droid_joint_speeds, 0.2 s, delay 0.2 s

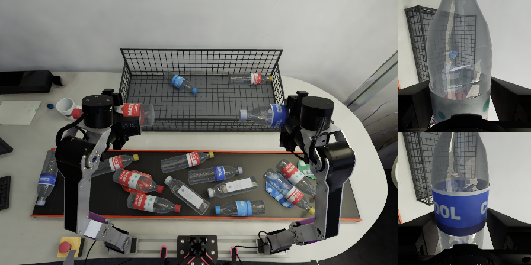R joints 13 94 141 -82 10 98, 353 -247 490, 82 0 -58, 58 1 82, 64. L joints -18 97 144 -84 -14 80, 353 221 488, 82 0 -58, 58 0 82, 66. Camera 2 2 1048, 45 0 -90, 1 -100 1

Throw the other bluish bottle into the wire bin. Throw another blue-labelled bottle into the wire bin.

[0.05, 0.02, -0.10, -0.02, -0.04, -0.38, 0.10, 0.13, -0.15, -0.37, 0.16, 0.06, -0.08, 0.10]
